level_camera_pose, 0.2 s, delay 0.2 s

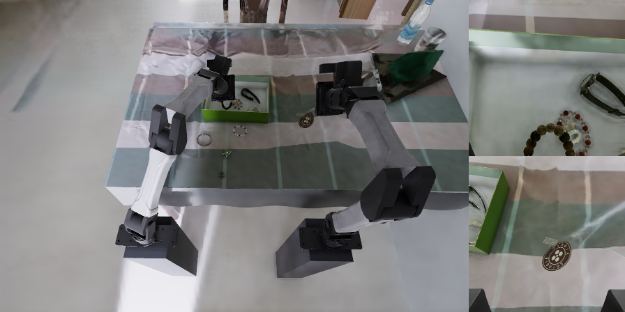R 291 676 551, -6 74 67, 100 0 9, 30. L -36 826 734, 18 79 58, 98 -15 -9, 44. Camera 886, 0 87 49, 100 0 0
R573669388494574567600500509030 L491706434518579558598485491044

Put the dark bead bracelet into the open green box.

R573669388494574567600500508031 L491712437518578561598483493000
